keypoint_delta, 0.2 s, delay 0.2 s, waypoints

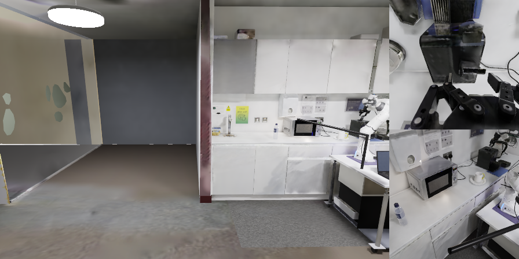R 2419 468 3099, 1 92 40, -100 2 -3, 75. Camera 789, 0 21 98, 100 0 0

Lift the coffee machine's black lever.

R499500498502502499493500498
